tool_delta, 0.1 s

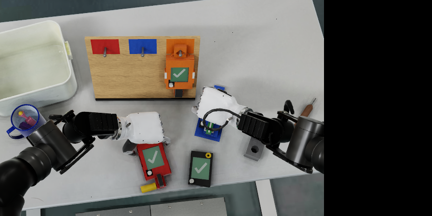R 138 1076 388, 0 100 0, -96 0 27, 85, tips -70 100 179, -71 200 186, -67 123 143, -86 121 132, -107 126 124. L -33 1100 297, 10 94 -32, 96 0 29, 83, tips 28 92 189, 28 204 194, 40 128 150, 61 130 141, 81 136 135. Camera 1117, 0 94 35, 100 0 0

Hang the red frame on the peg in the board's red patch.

R500500500500500500504t500501500i500499500 L499500506500499500502t500501500i500499500r500500500
